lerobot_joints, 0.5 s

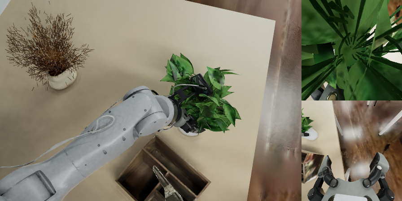R joints -88 -80 93 -125 -76 -3 64, 462 -244 193, 81 13 -58, 14 -99 -3, 121. L joints 51 -86 -73 -65 76 -12 -52, 603 126 71, 58 -28 -76, -43 -90 1, 103. Camera 236 7 905, 36 27 -90, 60 -80 0
{"right_j1.pos": -87.9, "right_j2.pos": -79.7, "right_j3.pos": 93.1, "right_j4.pos": -125.5, "right_j5.pos": -75.8, "right_j6.pos": -2.8, "right_j7.pos": 63.6, "right_grip.pos": 100, "left_j1.pos": 51.0, "left_j2.pos": -85.7, "left_j3.pos": -72.8, "left_j4.pos": -65.3, "left_j5.pos": 75.7, "left_j6.pos": -12.3, "left_j7.pos": -52.1, "left_grip.pos": 85}

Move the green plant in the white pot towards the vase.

{"right_j1.pos": -87.9, "right_j2.pos": -79.7, "right_j3.pos": 93.1, "right_j4.pos": -125.5, "right_j5.pos": -75.8, "right_j6.pos": -2.8, "right_j7.pos": 63.6, "right_grip.pos": 100, "left_j1.pos": 51.1, "left_j2.pos": -84.3, "left_j3.pos": -74.8, "left_j4.pos": -75.6, "left_j5.pos": 73.5, "left_j6.pos": -11.6, "left_j7.pos": -62.5, "left_grip.pos": 52}
